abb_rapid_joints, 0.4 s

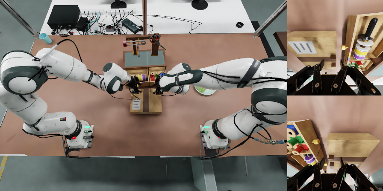R joints 27 8 30 -141 59 166 90, 302 -63 114, 0 48 -88, -100 -1 0, 62. L joints 8 20 -62 -144 -21 176 -118, 310 47 115, 1 -50 -87, 100 -2 2, 63. Camera -110 8 1027, 37 1 -93, 0 -100 -1
T_ROB_R: MoveAbsJ [26.6,7.7,30.3,-141.5,59.0,166.0,89.8], vmax, fine, tool0;
T_ROB_R: g_MoveTo 61.8;
T_ROB_L: MoveAbsJ [7.6,20.2,-62.4,-143.5,-20.7,176.4,-117.9], vmax, fine, tool0;
T_ROB_L: g_MoveTo 62.9;

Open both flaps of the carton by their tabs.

T_ROB_R: MoveAbsJ [27.2,14.8,31.1,-136.8,61.8,170.2,87.6], vmax, fine, tool0;
T_ROB_R: g_MoveTo 61.7;
T_ROB_L: MoveAbsJ [0.6,23.7,-55.9,-141.6,-20.3,178.6,-118.3], vmax, fine, tool0;
T_ROB_L: g_MoveTo 62.3;
